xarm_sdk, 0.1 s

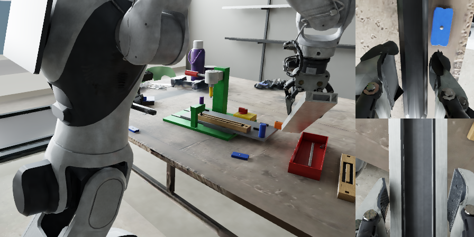R 290 -470 220, 13 8 -99, 50 -87 -1, 60. L 230 194 99, 5 -42 -91, -99 -11 0, 28. Camera -370 -711 445, 64 68 -36, 73 -68 0
right.set_servo_cartesian([289.6, -470.0, 219.8, -179.7, -8.5, 30.0])
right.set_gripper_position(424)
left.set_servo_cartesian([229.9, 194.5, 99.2, 179.9, -24.8, -83.4])
left.set_gripper_position(196)

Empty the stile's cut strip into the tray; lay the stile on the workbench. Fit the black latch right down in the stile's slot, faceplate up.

right.set_servo_cartesian([290.1, -418.2, 189.2, -177.8, -14.9, 41.6])
right.set_gripper_position(132)
left.set_servo_cartesian([230.0, 194.5, 99.3, 180.0, -24.9, -83.4])
left.set_gripper_position(0)
